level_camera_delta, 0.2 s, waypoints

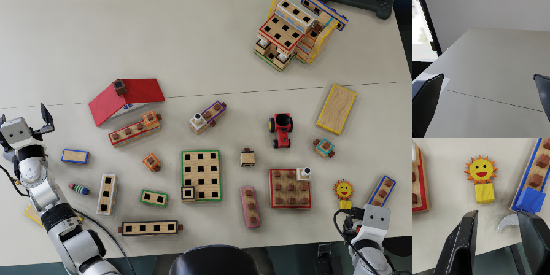R 336 879 94, 18 75 63, 97 -5 -22, 36. L -421 831 333, -36 14 92, 93 5 36, 83. Camera 950, 0 95 31, 100 0 0

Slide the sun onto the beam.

R498505504489494505501 L500500500
